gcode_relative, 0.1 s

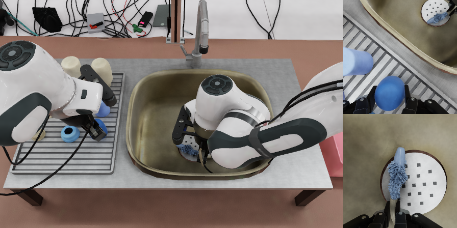R 409 -90 31, -1 0 -100, 97 -26 -1, 12. L 400 220 205, 19 -15 -97, -76 -65 -4, 48. Camera -1 7 873, 56 1 -83, 2 -100 0

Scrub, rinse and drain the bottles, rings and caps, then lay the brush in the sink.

T1 G91 G1 X0.0 Y0.0 Z0.0 A0.0 B0.0 C0.0 S0.0
T2 G91 G1 X0.0 Y0.0 Z0.0 A0.0 B0.0 C0.0 S8.3
